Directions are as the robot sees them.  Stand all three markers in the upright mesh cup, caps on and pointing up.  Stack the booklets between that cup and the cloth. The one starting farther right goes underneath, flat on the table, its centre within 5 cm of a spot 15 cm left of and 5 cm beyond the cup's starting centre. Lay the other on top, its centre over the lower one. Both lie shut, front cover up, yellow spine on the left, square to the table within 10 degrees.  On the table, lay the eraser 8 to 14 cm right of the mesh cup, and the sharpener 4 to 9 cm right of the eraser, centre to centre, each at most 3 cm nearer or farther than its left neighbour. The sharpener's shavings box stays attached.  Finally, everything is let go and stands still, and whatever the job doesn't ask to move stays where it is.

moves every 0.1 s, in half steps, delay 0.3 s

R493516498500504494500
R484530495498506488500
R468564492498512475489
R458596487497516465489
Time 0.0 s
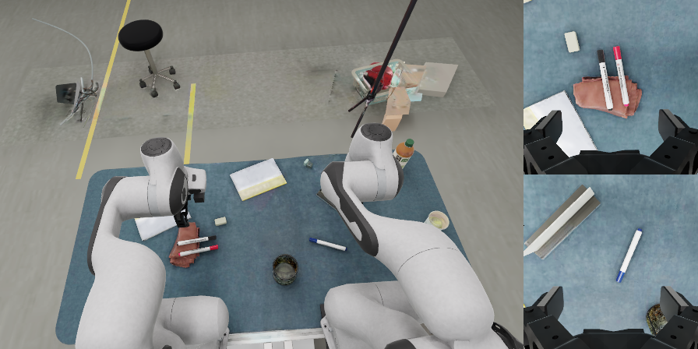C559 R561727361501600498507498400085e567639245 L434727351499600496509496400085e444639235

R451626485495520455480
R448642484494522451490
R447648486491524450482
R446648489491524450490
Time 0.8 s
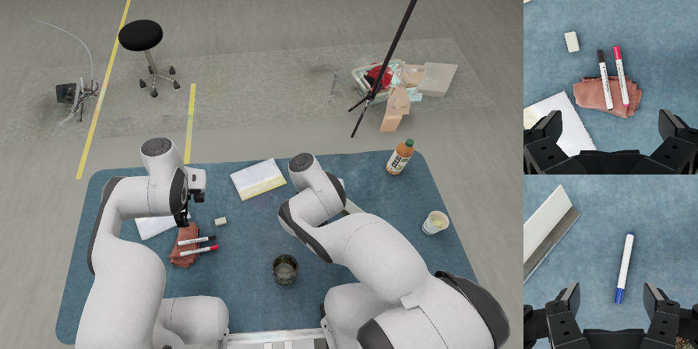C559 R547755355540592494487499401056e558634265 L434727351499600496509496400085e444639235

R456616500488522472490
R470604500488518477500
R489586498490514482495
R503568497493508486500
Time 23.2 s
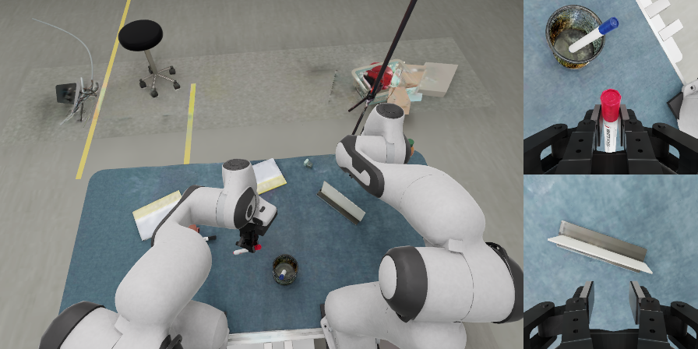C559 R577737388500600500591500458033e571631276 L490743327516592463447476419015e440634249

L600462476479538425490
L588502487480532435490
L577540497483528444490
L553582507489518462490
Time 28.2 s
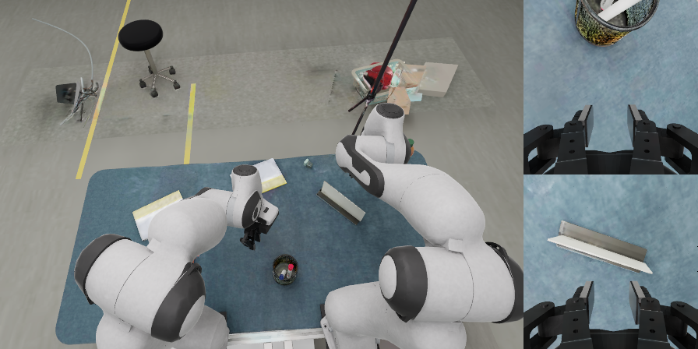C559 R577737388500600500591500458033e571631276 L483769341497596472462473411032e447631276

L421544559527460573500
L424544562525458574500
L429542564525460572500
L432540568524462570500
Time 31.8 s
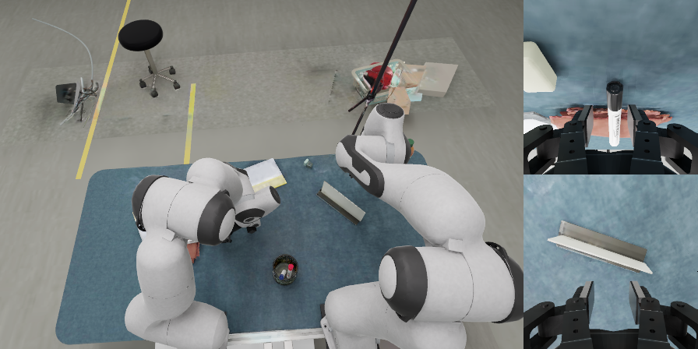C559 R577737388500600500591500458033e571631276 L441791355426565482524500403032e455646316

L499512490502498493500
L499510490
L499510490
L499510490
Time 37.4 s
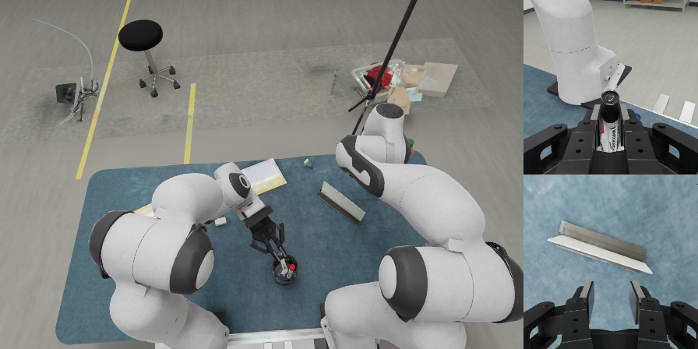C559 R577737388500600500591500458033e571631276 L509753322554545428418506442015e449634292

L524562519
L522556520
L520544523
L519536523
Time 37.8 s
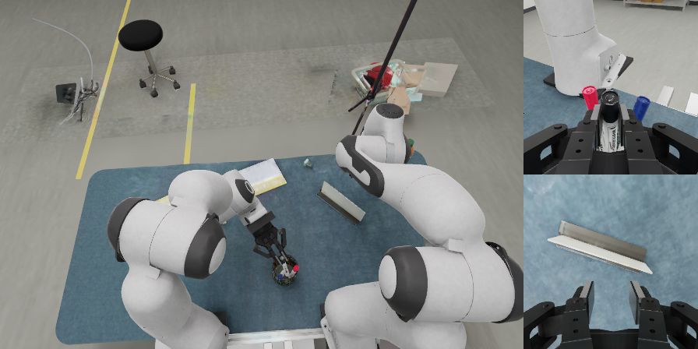C559 R577737388500600500591500458033e571631276 L511761321554544428418506443015e453637298

L517530524502500499514
L516526522502500499512
L516526522502498499512
L514524516502498499505
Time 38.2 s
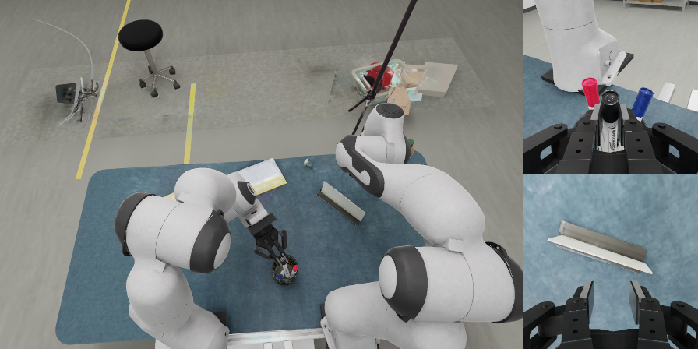C559 R577737388500600500591500458033e571631276 L511763321554544428418506443015e454638301

L508522510
L502514506
L499504503
L497496503
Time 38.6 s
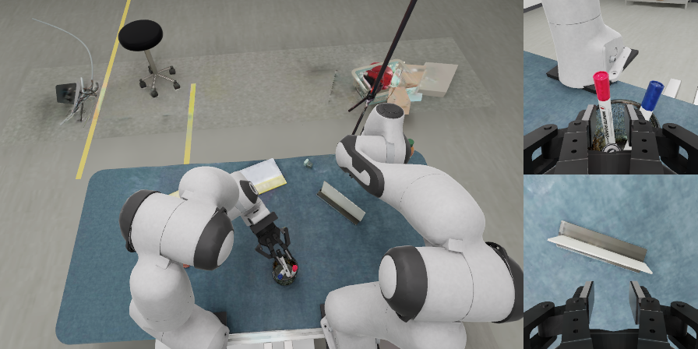C559 R577737388500600500591500458033e571631276 L513766324554545429418507443027e456639303

L496492501
L498492501
L497492499
L499492496
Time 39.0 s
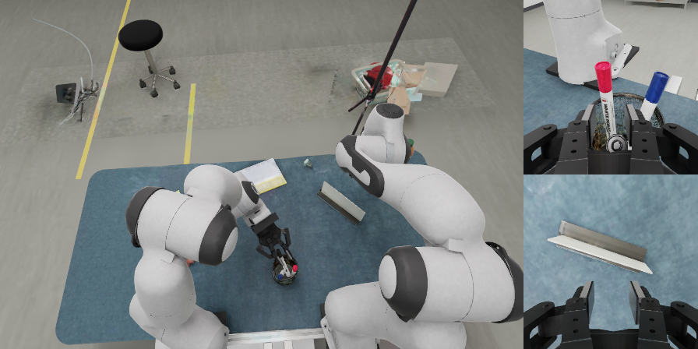C559 R577737388500600500591500458033e571631276 L513767324554545429419507442027e457640305

L501492496
L501492496
L499492496
L499492496
L499494496
L498496494
L496498493
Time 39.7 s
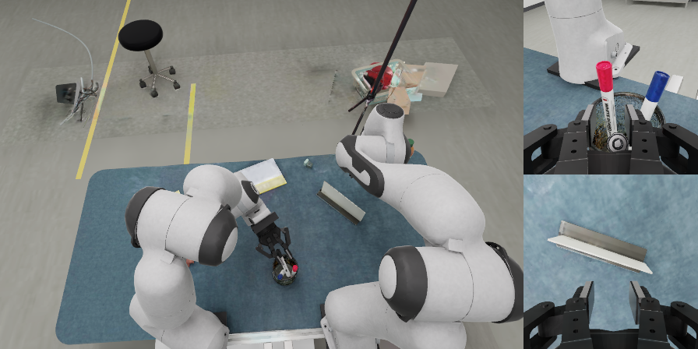C559 R577737388500600500591500458033e571631276 L513767325554545429419507442027e457640305

L496498495
L497498497
hold
hold
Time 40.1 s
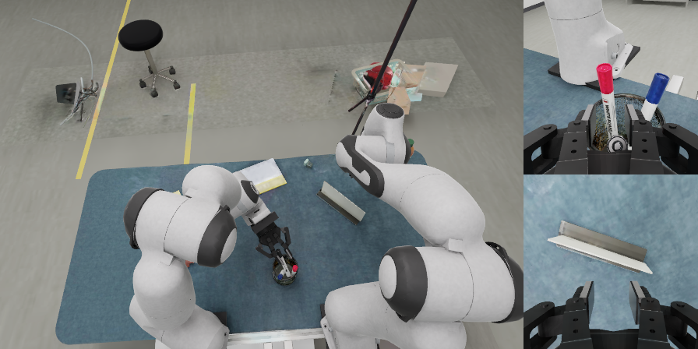C559 R577737388500600500591500458033e571631276 L513766324554545429419507442027e457640304

hold
L491482511
L482464523
L461450547502494512500
L439442569507488525500
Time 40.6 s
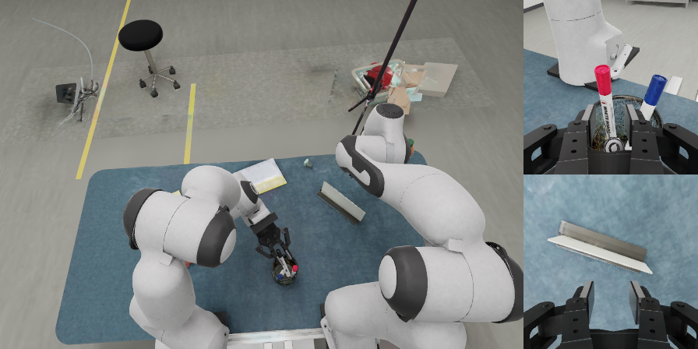C559 R577737388500600500591500458033e571631276 L513766324555544429419507442027e456639303

L423464579512476542500
L418486581517468556500
L416512575520462565507
L416528565521460569507
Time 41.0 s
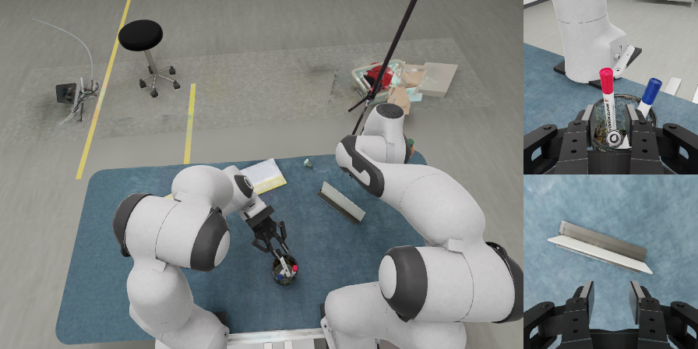C559 R577737388500600500591500458033e571631276 L507759331556549433422502437027e452637299

L417536560521458569508
L417536560521458569500
L418534562521458569505
L418532564521458569500
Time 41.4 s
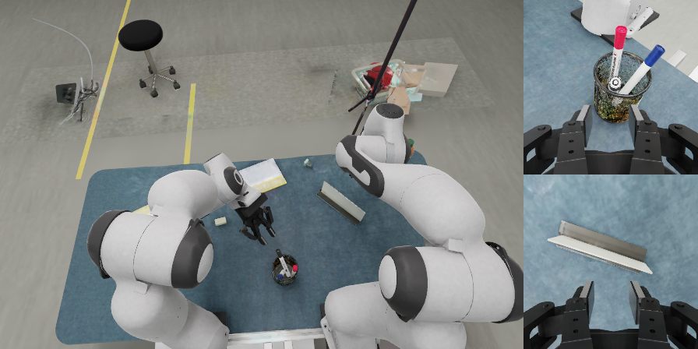C559 R577737388500600500591500458033e571631276 L496761343548572450439487422034e446633290

L421532567524458570505
L422532569523458568500
L423530571523458568505
L423530571523458568500
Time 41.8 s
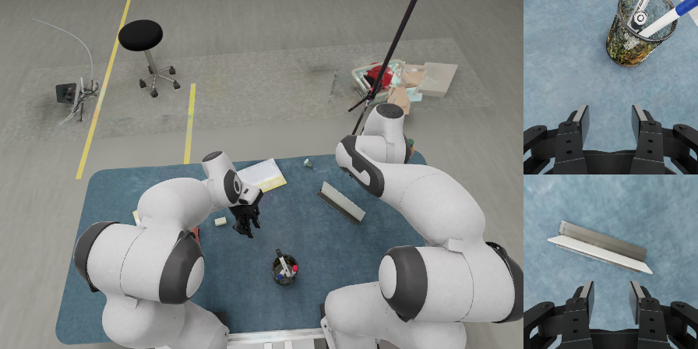C559 R577737388500600500591500458033e571631276 L484766352529590467465478409039e444632285

L423532573523458566505
L427536576525458566500
L433542576521462562500
L441546580519464557500
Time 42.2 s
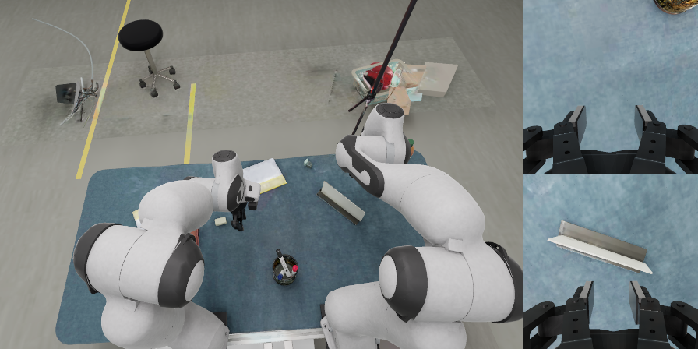C559 R577737388500600500591500458033e571631276 L471769360502598481495481402044e444632285

L451550574514472548500
L458556567512476540500
L465558552506484530500
L470558542503490522500
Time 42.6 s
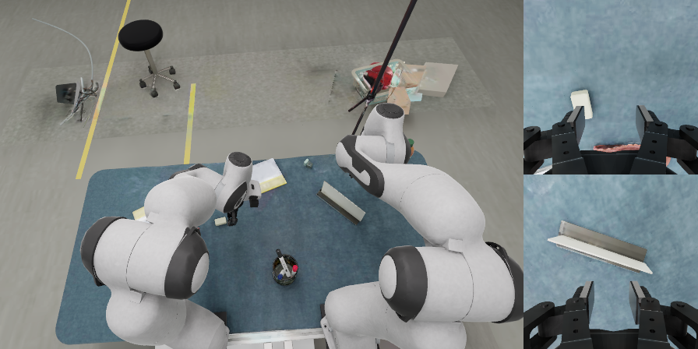C559 R577737388500600500591500458033e571631276 L461772367476597489519493402046e447633290

L478552535503496514500
L481544532503500509500
L489534531504502507500
L493524530504504505500
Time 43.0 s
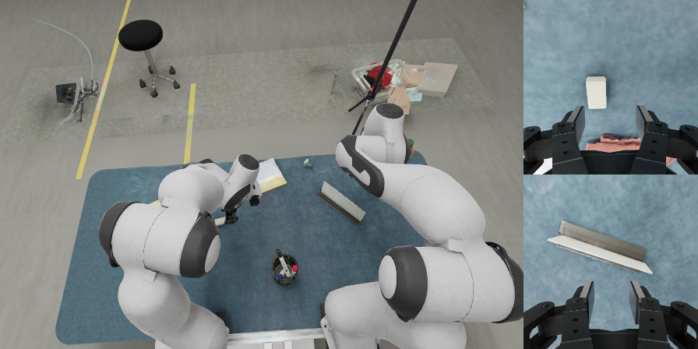C559 R577737388500600500591500458033e571631276 L456779370467594488528497404046e450636297

L498518530504504505500
L500516530504504505500
L500516530504504505500
L500516530504504505500
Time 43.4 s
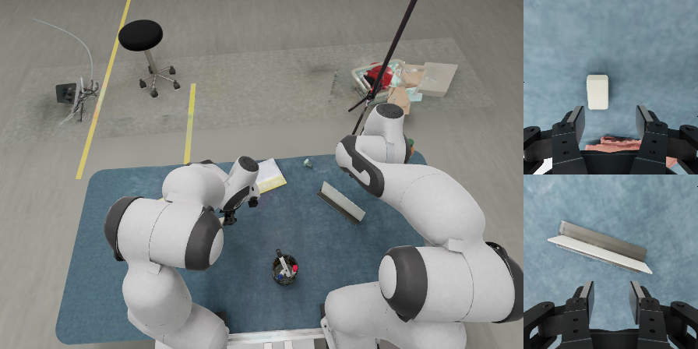C559 R577737388500600500591500458033e571631276 L455781370466593487528498404046e451637300

L503516527
L502516518
L503512509
L503504503
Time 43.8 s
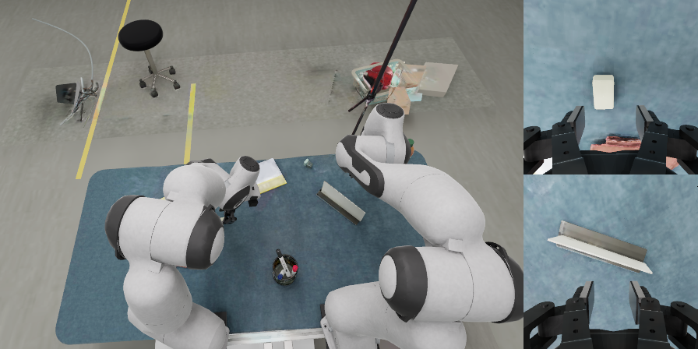C559 R577737388500600500591500458033e571631276 L454782373464593489527500404046e451638302

hold
L501492497
L501492496
L499492496
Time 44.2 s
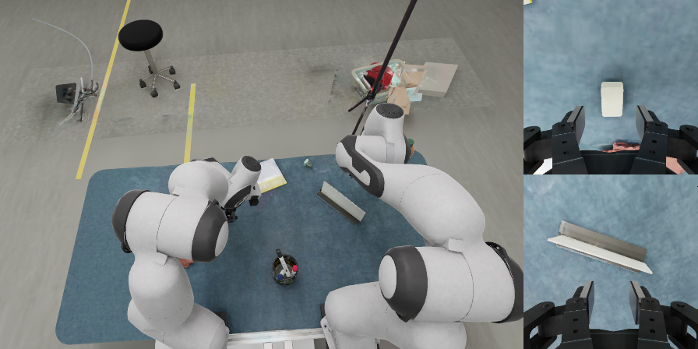C559 R577737388500600500591500458033e571631276 L455784374463592489527500404046e452639305

L499492496
L499492496
L499492496
L501492496
L500494494
L500496494
L497498492
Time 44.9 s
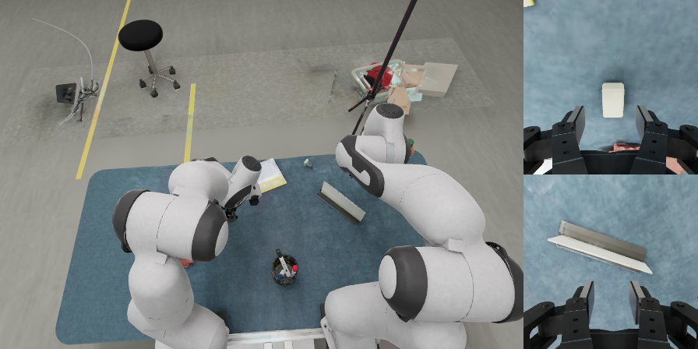C559 R577737388500600500591500458033e571631276 L455784375463593490527500404046e452639304

L497500491
L497500492
L498500494
hold
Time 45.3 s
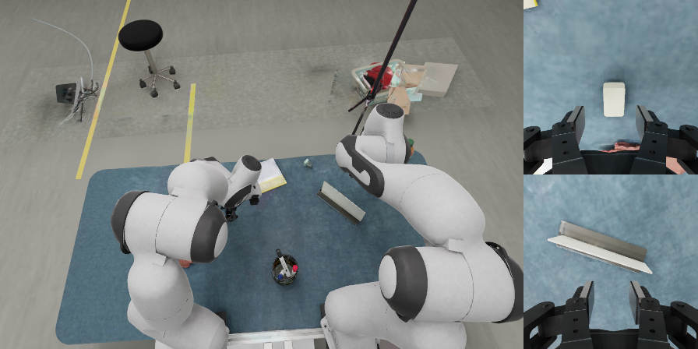C559 R577737388500600500591500458033e571631276 L455783374464593490527500404046e452639304

hold
hold
hold
L491518499
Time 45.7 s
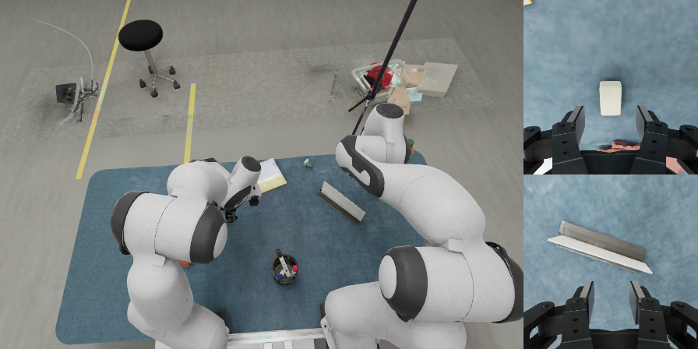C559 R577737388500600500591500458033e571631276 L455783374464593490527500404046e452638304

L484538497
L481552494
L480562496
L484562501
L487560506
L491552510
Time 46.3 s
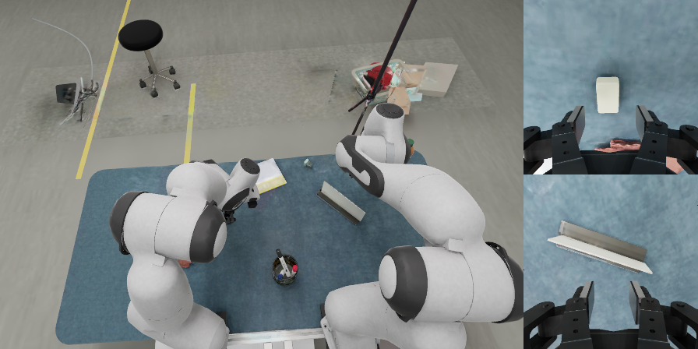C559 R577737388500600500591500458033e571631276 L452786372463592490526500404046e452639305

L493544511
L496534512
L496528514
L496524514
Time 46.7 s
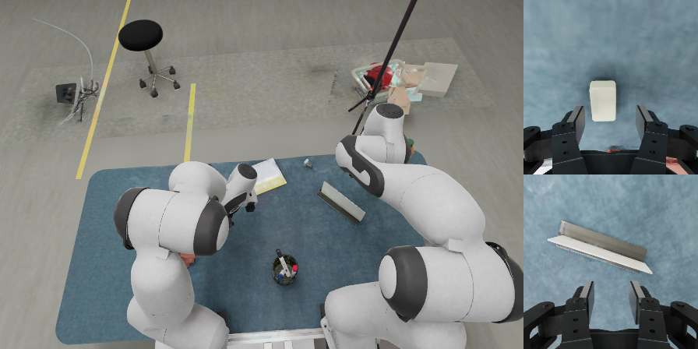C559 R577737388500600500591500458033e571631276 L451791371463592489526499404046e452640307

L497522516
L496522514
L498522513
L498522511
L499516511
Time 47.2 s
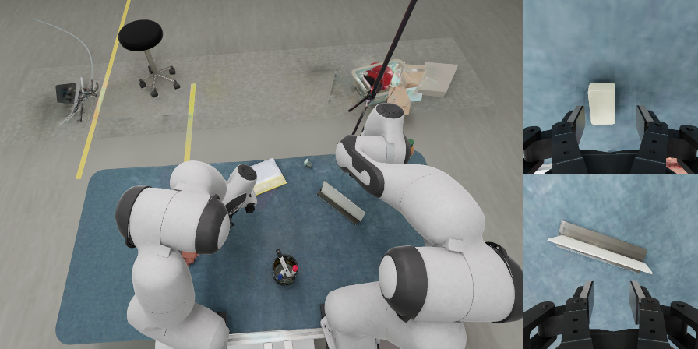C559 R577737388500600500591500458033e571631276 L451791371463592489526499404046e453641309

L501510510500502500460
L503502509500502500460
L504498507500502500460
L503496503500502500470
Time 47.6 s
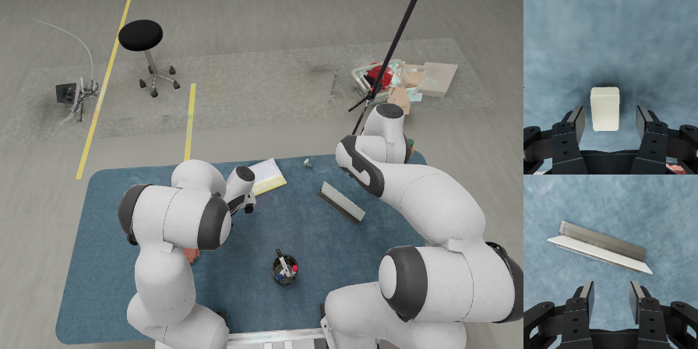C559 R577737388500600500591500458033e571631276 L450794371464593489527499404045e453642311

L504494499500502500476
L501496497500502500476
L501496496500502500476
L499496496
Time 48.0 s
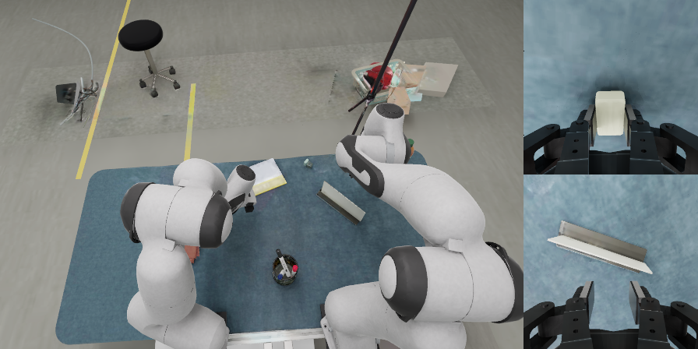C559 R577737388500600500591500458033e571631276 L450795373464593490526500404024e453643312

L497496497
L497496497
L499496496
L499496496
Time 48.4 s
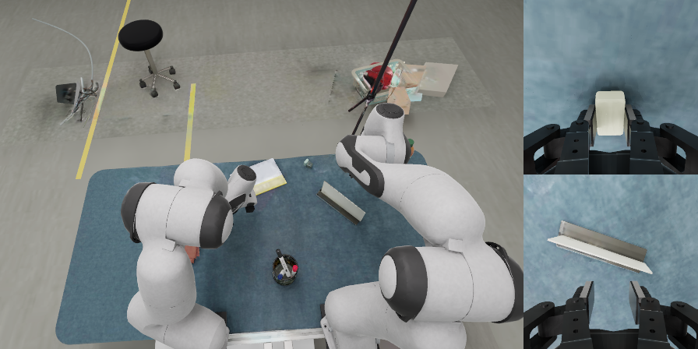C559 R577737388500600500591500458033e571631276 L450795373464593490526500403024e454643311

L501496496
L501496496
L501496496
L501496496
L501496496
L499496496
L499496496
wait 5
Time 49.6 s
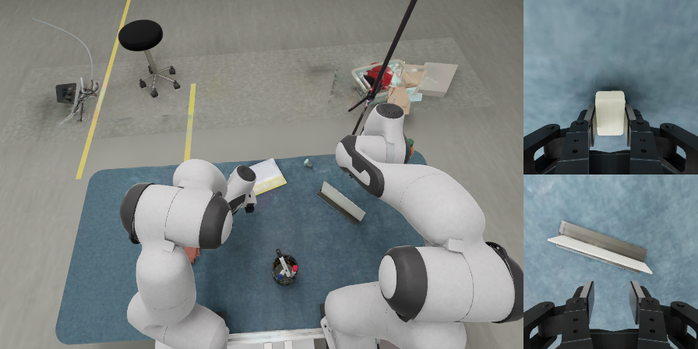C559 R577737388500600500591500458033e571631276 L450794372464593490526500403024e453642311

hold
L501476502
L503452501
L537422490500492500490
L572402475498484501490
L627420457497476499490
L665446444497470499490
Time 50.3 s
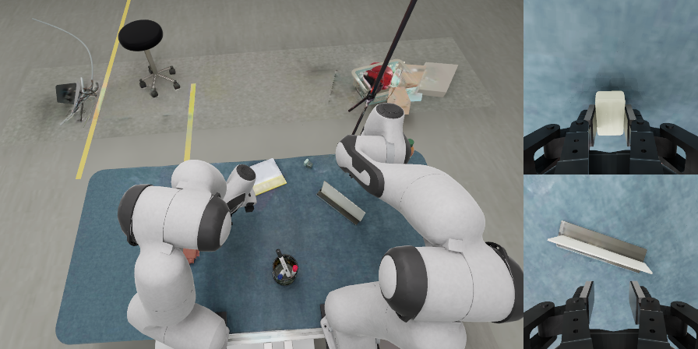C559 R577737388500600500591500458033e571631276 L450790373463593491525501403024e453640307

L684476439500466500490
L689496442498462501490
L688506444496460501490
L687510447494460502490
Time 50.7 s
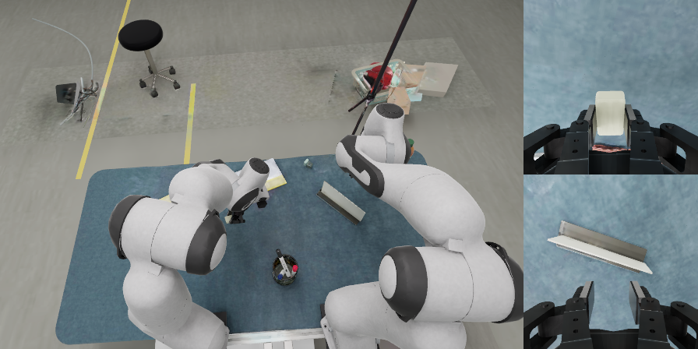C559 R577737388500600500591500458033e571631276 L469779366465593488535501406024e454637299

L684514445494460502490
L685518441494460502490
L683520429492458501490
L682518419492458501490
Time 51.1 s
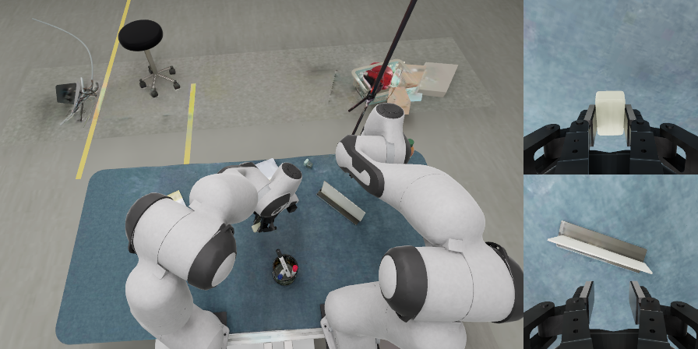C559 R577737388500600500591500458033e571631276 L495777357468593484549502413024e460638297

L668516404492460501490
L656514394492462503490
L631522396492466503490
L612528400492468503490
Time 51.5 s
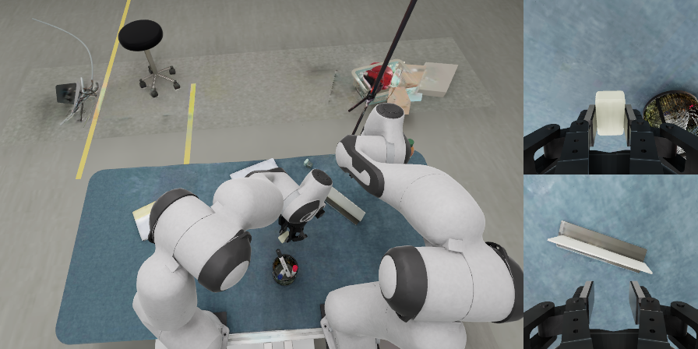C559 R577737388500600500591500458033e571631276 L519777346472594479563502422024e467640298

L585544422492474501490
L567560443492478501490
L552568465491482499490
L543572477491484499490
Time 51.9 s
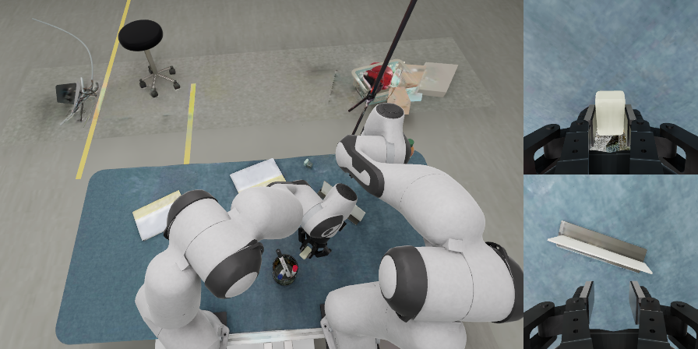C559 R577737388500600500591500458033e571631276 L534778331474593476571503430024e473642298

L537566485491486499490
L536558488493488498490
L534548488494488500490
L533540491496488499490
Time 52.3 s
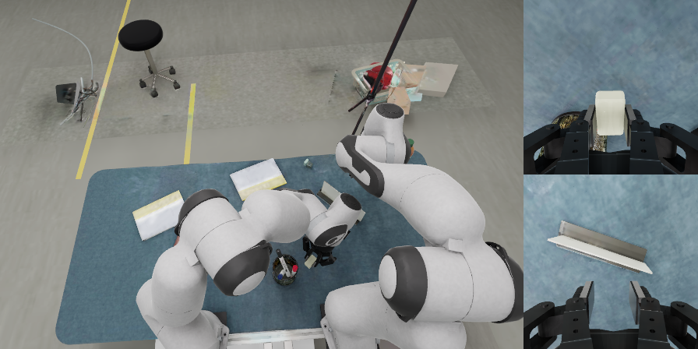C559 R577737388500600500591500458033e571631276 L537786328474593475574502432024e477645300

L531534492496490499490
L531532492496490499490
L529528492496490499490
L529524492496490499490
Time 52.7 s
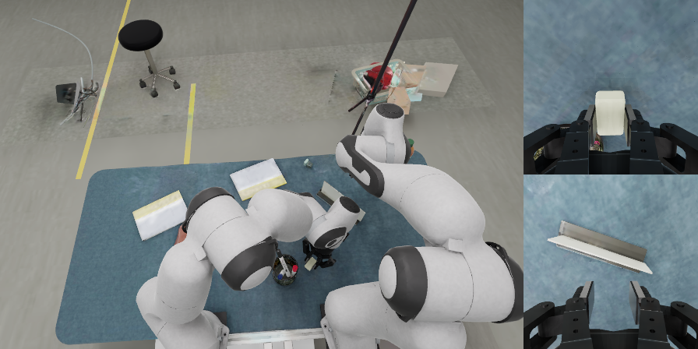C559 R577737388500600500591500458033e571631276 L537790327474593474574501433024e479647302

L529522492496490499490
L529520492496490499490
L527518493496490499522
L526518491496492499522
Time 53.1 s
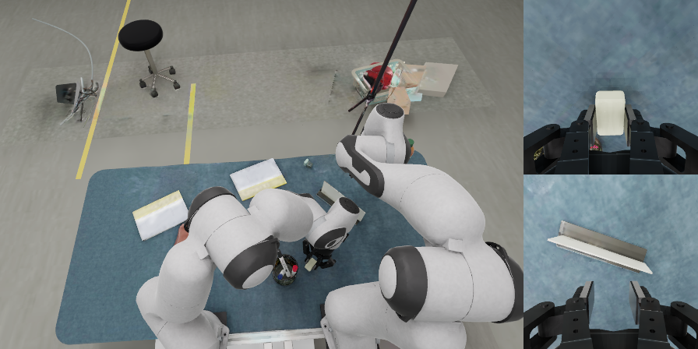C559 R577737388500600500591500458033e571631276 L537791327474593473574501433024e480648303

L520514491496494499522
L513508494497498499514
L505502496
L499496498
